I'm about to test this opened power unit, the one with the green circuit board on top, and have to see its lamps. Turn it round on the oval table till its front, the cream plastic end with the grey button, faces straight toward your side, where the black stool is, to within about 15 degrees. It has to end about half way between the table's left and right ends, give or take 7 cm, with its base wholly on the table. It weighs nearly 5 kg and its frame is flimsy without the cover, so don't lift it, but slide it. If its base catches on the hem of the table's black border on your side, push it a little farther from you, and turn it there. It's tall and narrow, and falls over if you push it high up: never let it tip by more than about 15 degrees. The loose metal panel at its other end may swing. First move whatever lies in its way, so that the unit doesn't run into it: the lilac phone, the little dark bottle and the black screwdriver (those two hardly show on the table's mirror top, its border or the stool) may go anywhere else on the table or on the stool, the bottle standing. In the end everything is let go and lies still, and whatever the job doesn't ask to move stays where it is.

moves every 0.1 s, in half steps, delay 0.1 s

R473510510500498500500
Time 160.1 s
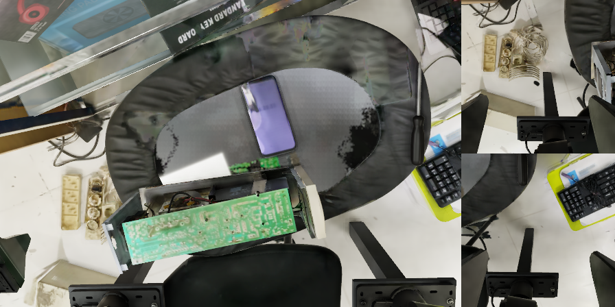C601 R589626205499589546600499504087 L413625195499590544600499505087

R446520517500496500500
R424528524500494500500
R449516520
R455514524507504498500
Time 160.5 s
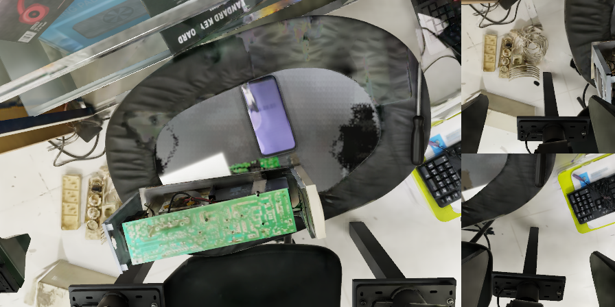C601 R579630207495590544599500512087 L413625195499590544600499505087

R450518526507504498500
R432526530
R450514524506502500500
R453516529506506500500
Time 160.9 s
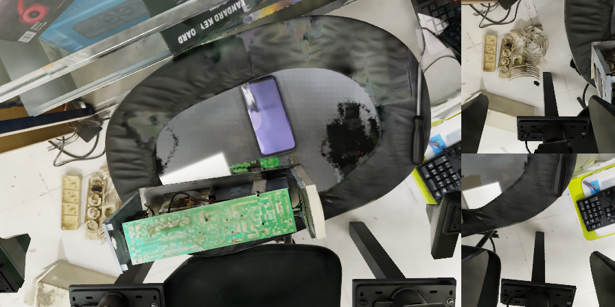C601 R569633209493589544599500515087 L413625195499590544600499505087

R449522530505506497500
R431530534503502497500
R449524528
R453522529502504499500
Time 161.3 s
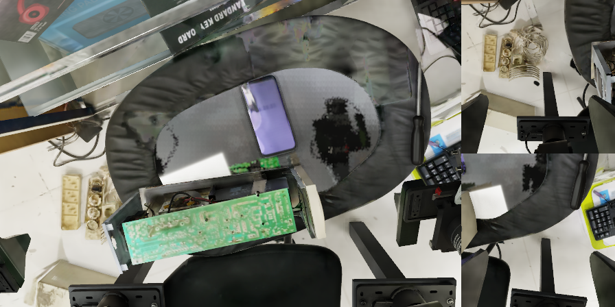C601 R559637212492589545598500518087 L413625195499590544600499505087

R449522530504504499500
R429528534505502497500
R446522527
R447524528505504497500
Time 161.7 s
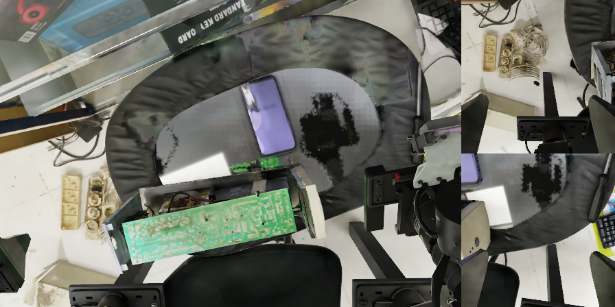C601 R550641215491589544598500520087 L413625195499590544600499505087

R446520532504504499500
R431524534506500500500
R445518529
R444510533508502500500
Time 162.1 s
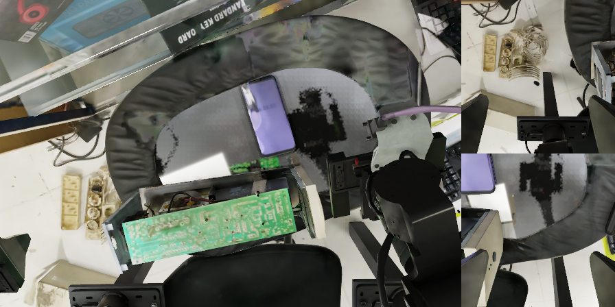C601 R540647218490590542597500523087 L413625195499590544600499505087

R439504536510502501500
R423510542510500501500
R442508533508502500500
R444510533508502500500
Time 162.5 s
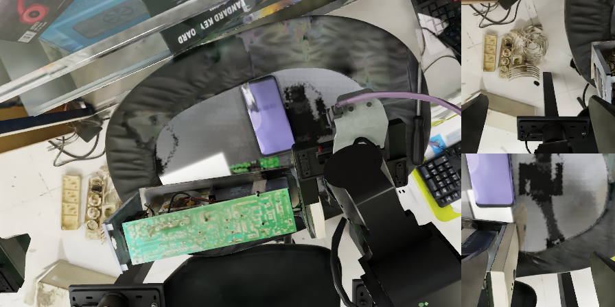C601 R530651221489590543597500526087 L413625195499590544600499505087

R440508534508502500500
R424510540510500501500
R440508532508500500500
R445518529506500500500
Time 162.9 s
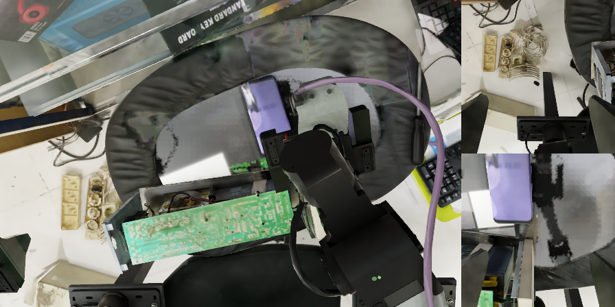C601 R520654225488589543596500528087 L413625195499590544600499505087

R445522531508502500500
R435526535508500500500
R446522527508500500500
R464526522506502500500
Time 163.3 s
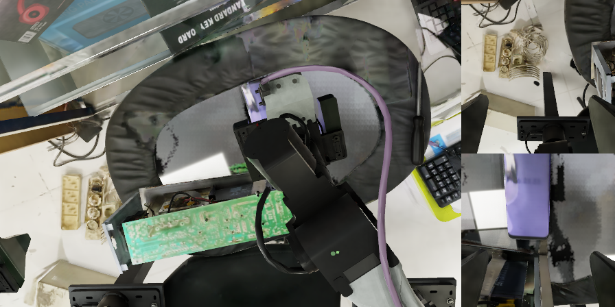C601 R512660228487589543595499530087 L413625195499590544600499505087

R481524518508504500500
R487526519508506500500
R491536512504504499500
R491534510504504499500
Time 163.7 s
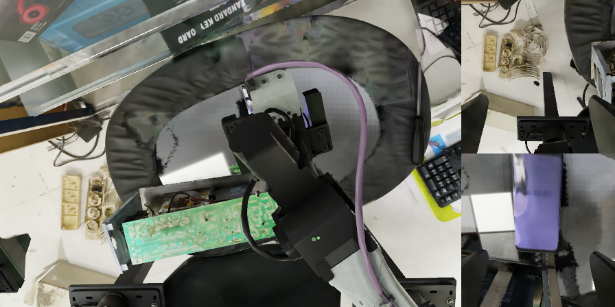C601 R509664229486589544595500531087 L413625195499590544600499505087

R491530510
R490524508
R490522508
R490524506
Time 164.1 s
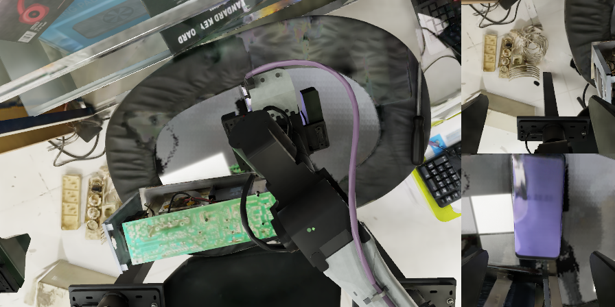C601 R508667230485588544595500531087 L413625195499590544600499505087

R493526504
R495520505
R497514505
R497512505
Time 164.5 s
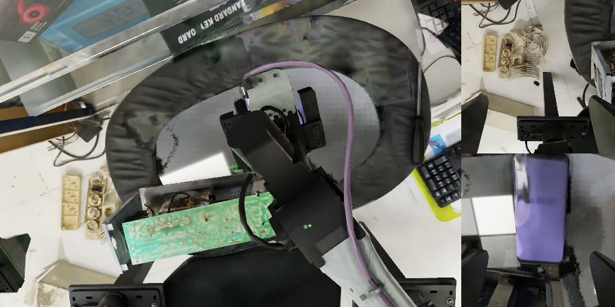C601 R507669230485588545595501531087 L413625195499590544600499505087

R497512503
R499512504501504494500
R500512502
R501508502
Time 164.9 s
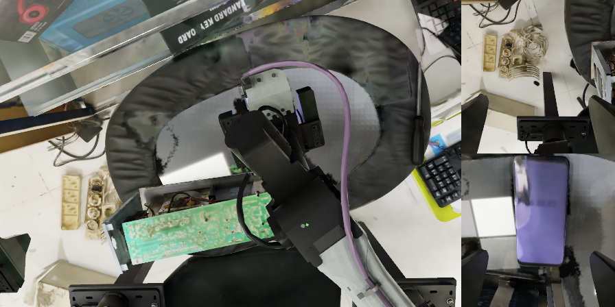C601 R507670230486588545595500530087 L413625195499590544600499505087

hold
R501496502
R500494502
R500496500
